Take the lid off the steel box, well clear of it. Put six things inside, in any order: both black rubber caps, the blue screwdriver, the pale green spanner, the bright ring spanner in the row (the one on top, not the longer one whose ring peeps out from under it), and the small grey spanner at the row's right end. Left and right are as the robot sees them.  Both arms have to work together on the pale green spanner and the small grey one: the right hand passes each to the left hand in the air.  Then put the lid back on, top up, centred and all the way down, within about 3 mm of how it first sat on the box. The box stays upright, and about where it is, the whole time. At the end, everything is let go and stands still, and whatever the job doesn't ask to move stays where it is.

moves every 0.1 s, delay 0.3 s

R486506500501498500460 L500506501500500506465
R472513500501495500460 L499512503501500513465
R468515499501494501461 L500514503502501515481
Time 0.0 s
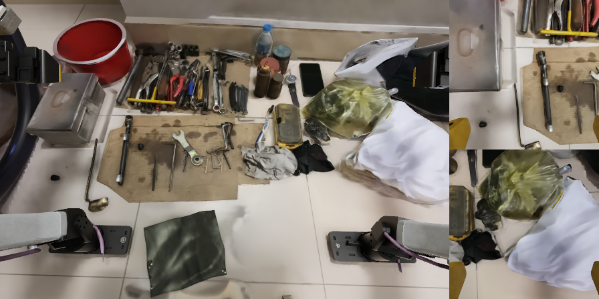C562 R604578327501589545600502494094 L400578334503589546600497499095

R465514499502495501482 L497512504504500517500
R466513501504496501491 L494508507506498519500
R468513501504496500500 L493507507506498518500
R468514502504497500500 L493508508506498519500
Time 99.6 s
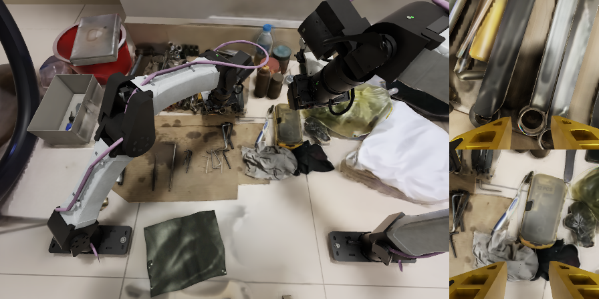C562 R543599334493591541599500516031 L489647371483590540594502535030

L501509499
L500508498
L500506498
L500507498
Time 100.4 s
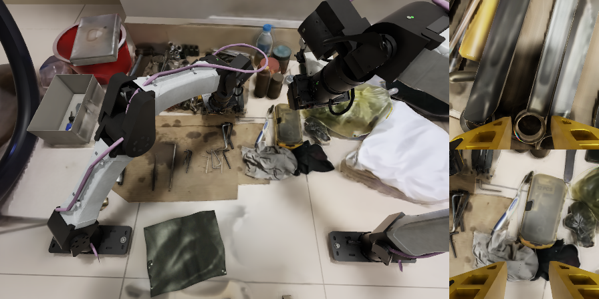C562 R543599334493591541599500516031 L490649371484590541594501535030

hold
hold
hold
L500500499499499500470
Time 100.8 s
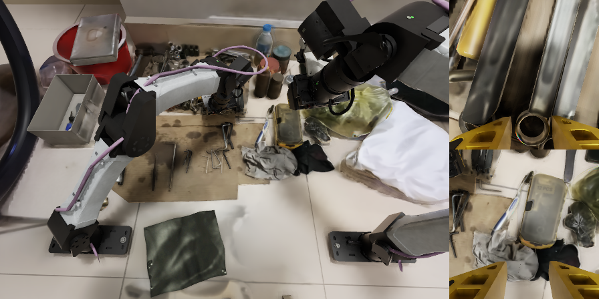C562 R543599334493591541599500516031 L490650371483590541594502534030

L500500499499499500470
L500500499499500500477
L500500499499500500477
L500500499500499500477
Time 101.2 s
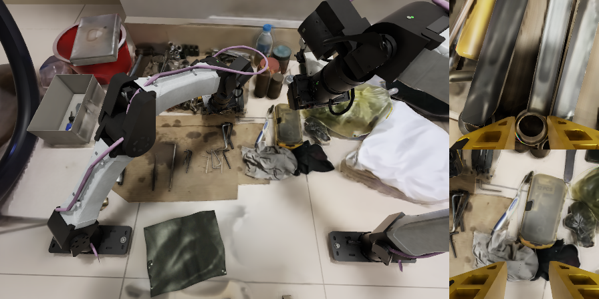C562 R543599334493591541599500516031 L490650371483590541594502534024

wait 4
L502480496
L504461492
L505443490
L506431490
L492431486501500499490
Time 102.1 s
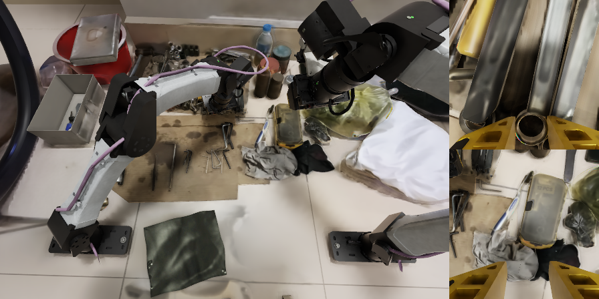C562 R543599334493591541599500516031 L490649370483590540594503534023

L479436482499501501490
L461455480498502504490
L454458483499503502490
L465463491502503500490
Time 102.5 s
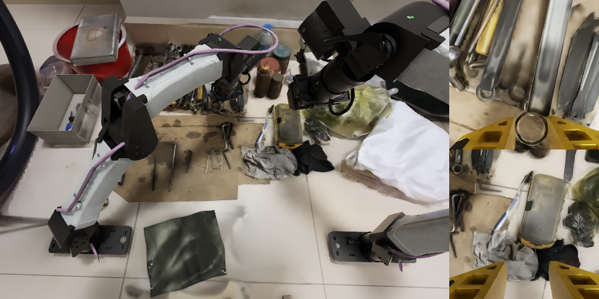C562 R543599334493591541599500516031 L492632367484590540594502533023

L467464501505503497490
L466469504507504496490
L458474498505505498490
L456470498506505497490
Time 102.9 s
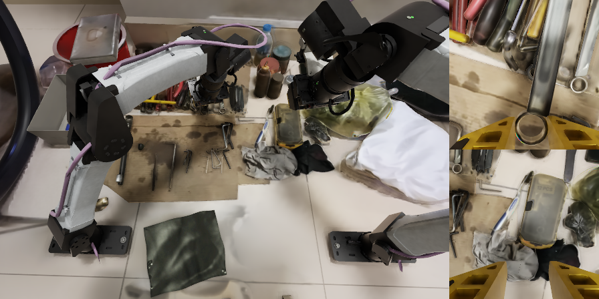C562 R543599334493591541599500516031 L481626360479591536595510531023

L458467501507505496490
L459468500507506496490
L469472502507505496490
L468475500506506497490
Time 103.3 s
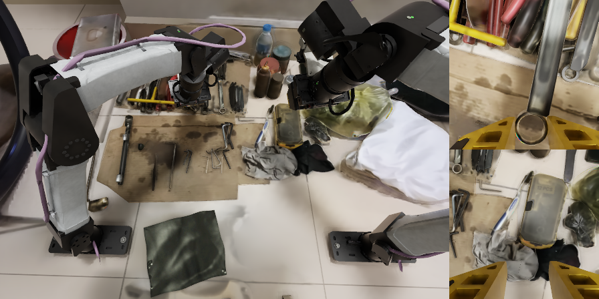C562 R543599334493591541599500516031 L466624356478591534595513527023

L466477499506506498490
L459477496505506498490
L466476499506505498490
L466475499506506498490
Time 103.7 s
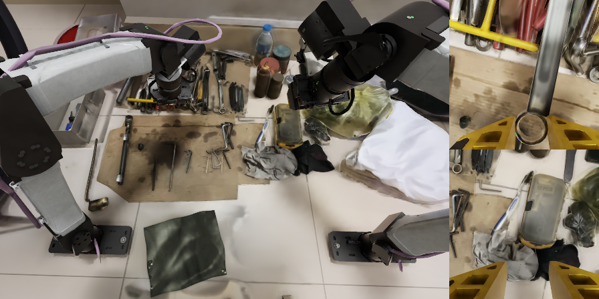C562 R543599334493591541599500516031 L457621355479591535596513524023

L465477497506506498490
L459479494505506499490
L466480497505505498490
L467479497506506498490
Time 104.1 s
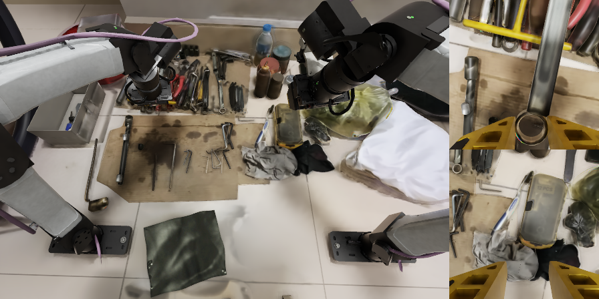C562 R543599334493591541599500516031 L444618352479591535597515520023

L466480497506507499490
L459481493505507500490
L466481496506506499490
L467481497506507499490
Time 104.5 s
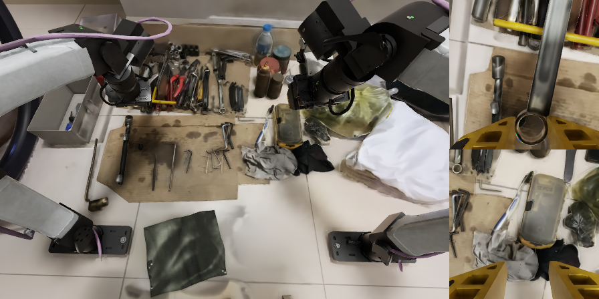C562 R543599334493591541599500516031 L432616349479592534597516517023

L466482497506508500490
L460483495506508500490
L468483497506507500490
L468484499506507501490
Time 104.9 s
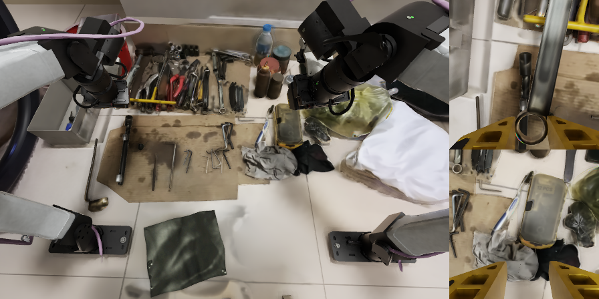C562 R543599334493591541599500516031 L421614346479592534597517514023

L466485500506507501490
L458487499505506502490
L468487500506505502490
L470487503507506502490
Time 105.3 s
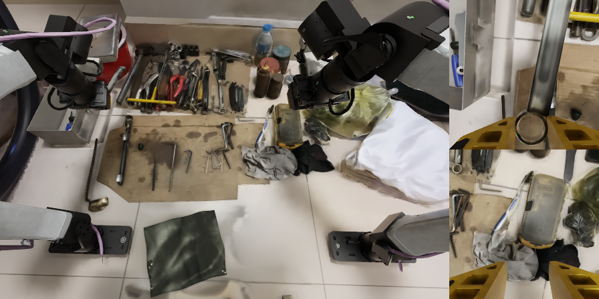C562 R543599334493591541599500516031 L410613344479592533598519511023

L468489504506506503490
L459490504506505503490
L454491506506504505490
L455493508505504505490
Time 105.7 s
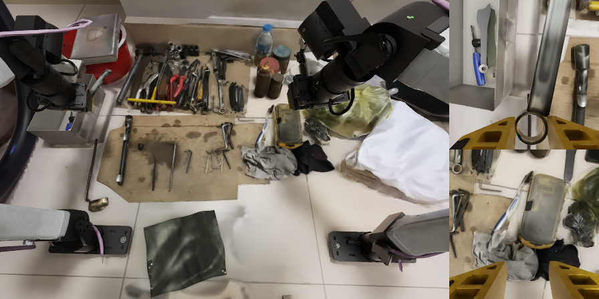C562 R543599334493591541599500516031 L397613343478593530597521509023

L456494510505505506490
L457501513503504505490
L457503516503504505490
L465501517505504504490
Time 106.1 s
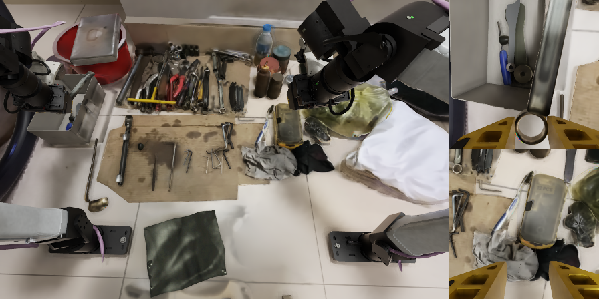C562 R543599334493591541599500516031 L384613341474592528597524509023

L474507518505503503490
L481512518505503502490
L486519519504502501490
L488524516503500500490
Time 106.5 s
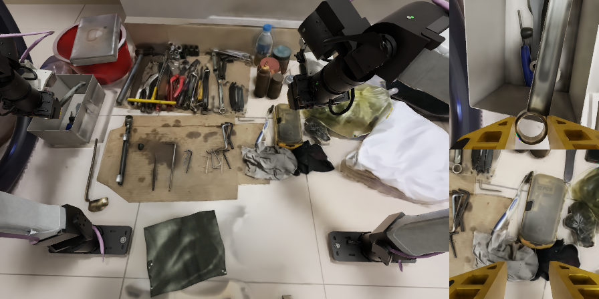C562 R543599334493591541599500516031 L372620342472594522596527507023

L490525514503500497490
L491523511504499495490
L492513510506500496490
L493510509507500495490
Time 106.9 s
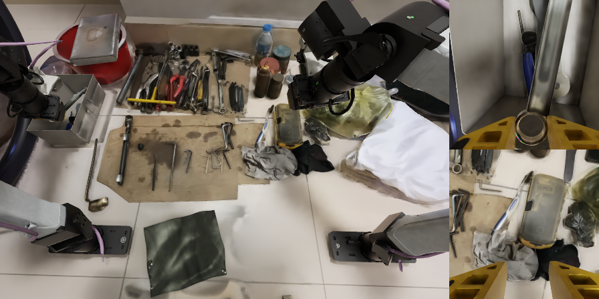C562 R543599334493591541599500516031 L369630345474595518596526505023

L495508510507501494490
L495509509507501493490
L496506508506501495490
L496502508507501496490
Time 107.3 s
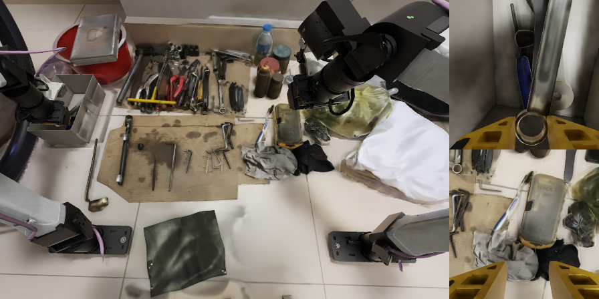C562 R543599334493591541599500516031 L368635346478596516598521506023

L497501509507501496490
L496503508506501496490
L496504507505501495490
L496505506505501495490
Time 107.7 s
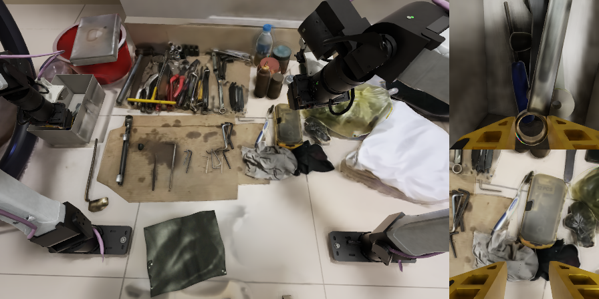C562 R543599334493591541599500516031 L367639347484597517599515507023

L496504504504501496490
L496501504504501498490
L497498503503501499490
L497497502503501499490
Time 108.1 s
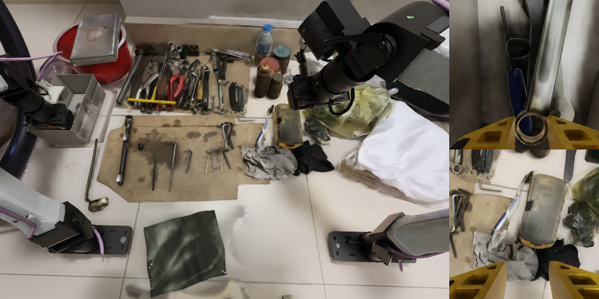C562 R543599334493591541599500516031 L367642348488597519599510508023

L497497502503501499490
L497497502503501499490
L497496502503501500490
L498496502
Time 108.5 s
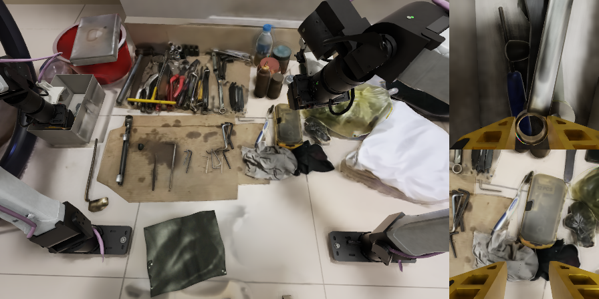C562 R543599334493591541599500516031 L367642348489598519599510508023

L499496503
L500496503
L499497502
L499497502
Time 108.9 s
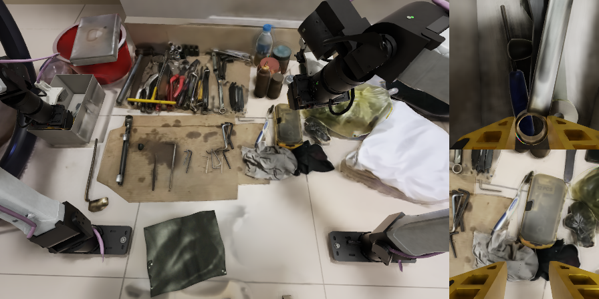C562 R543599334493591541599500516031 L366642348490598519599509507023

L500497500
L500497500
L500497500
L500496500
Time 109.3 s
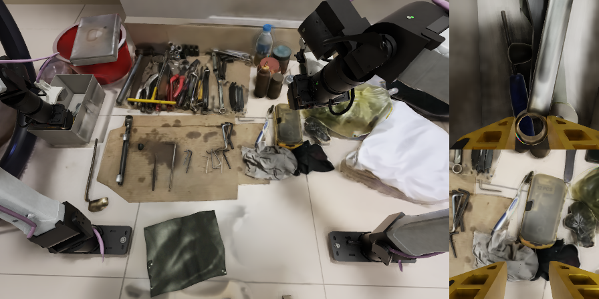C562 R543599334493591541599500516031 L366642349490597521599509507023

L500496500
L500497500
hold
hold
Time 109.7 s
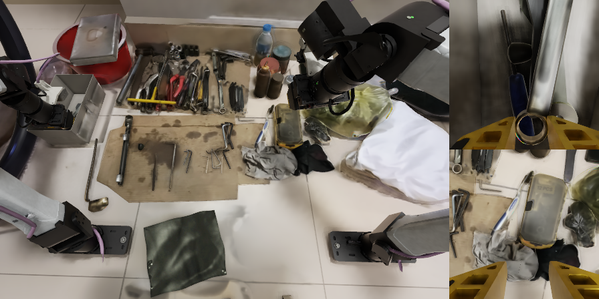C562 R543599334493591541599500516031 L366642349490597521599509507023

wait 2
L500501500500500500514
L500501500500500500509
L500501500500500500508
hold
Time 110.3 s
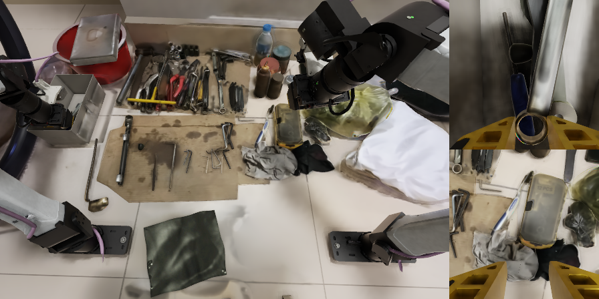C562 R543599334493591541599500516031 L366641349489597522599509507024

hold
L501501498
hold
hold
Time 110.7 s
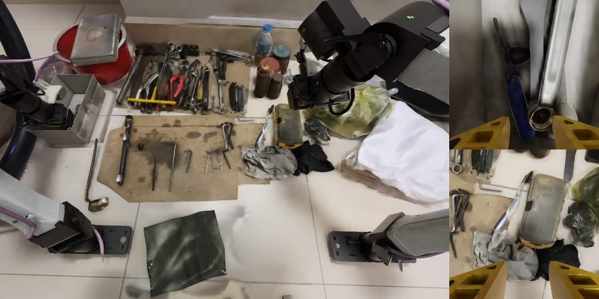C562 R543599334493591541599500516031 L366641349489597522599510507033

L501496499
L501492500499500501500
L503480501498500507500
L505468504498500513500
L506454506499500516500
L508446507499500516500
L512444501499499510500
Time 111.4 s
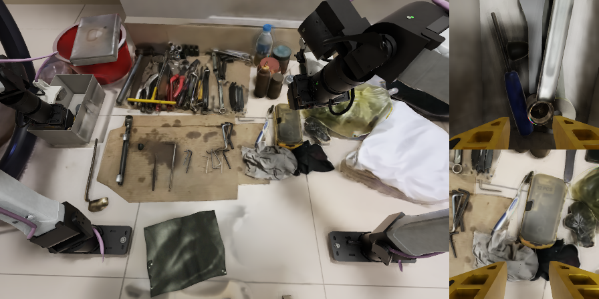C562 R543599334493591541599500516031 L367639348486597520599513506033

L518446495497499504500
L529464486496499499500
L537480481495500496500
L543494477494500495500
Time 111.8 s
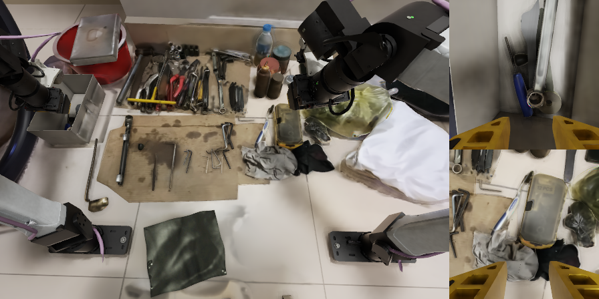C562 R543599334493591541599500516031 L371624351477594524597523504033

L532501481494499496500
L532507482494499495500
L534509483495499494500
L542510482496500493500
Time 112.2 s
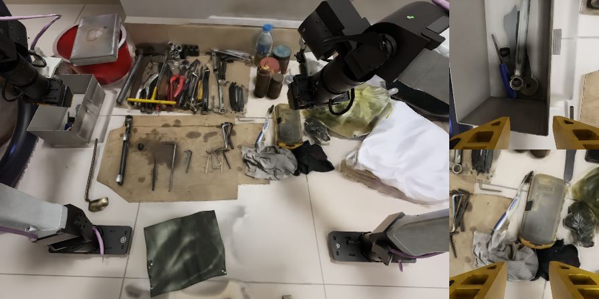C562 R543599334493591541599500516031 L382615348480595524598520501033

L534507486497500495500
L532509488497499495500
L532514488497498495500
L539519486497499494500
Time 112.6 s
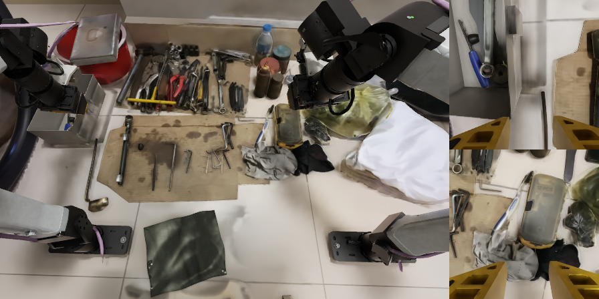C562 R543599334493591541599500516031 L393618343486597520599515499033

L531514490498499495500
L529515493499498496500
L529518495500498496500
L533523493499498496500
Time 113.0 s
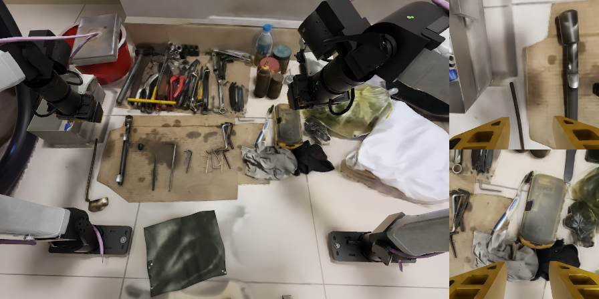C562 R543599334493591541599500516031 L405623337492598516600509496033

L528519495499498497500
L523515499500498497500
L519514500501497498500
L518515498500498498500
